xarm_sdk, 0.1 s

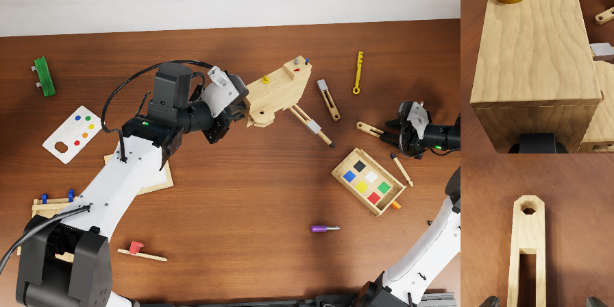R 414 -383 19, 41 69 -60, 86 -50 2, 40. L 403 -2 195, 40 -75 -52, -88 -48 1, 14. Camera 27 32 896, 37 -2 -93, -5 -100 0
right.set_servo_cartesian([413.7, -383.2, 19.3, 178.1, -53.3, 61.3])
right.set_gripper_position(357)
left.set_servo_cartesian([402.6, -1.8, 194.5, 179.1, -58.5, -60.8])
left.set_gripper_position(128)

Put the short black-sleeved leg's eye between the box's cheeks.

right.set_servo_cartesian([411.3, -373.3, 13.3, 181.1, -53.6, 59.3])
right.set_gripper_position(356)
left.set_servo_cartesian([402.5, -1.8, 194.3, 179.0, -58.5, -60.8])
left.set_gripper_position(0)
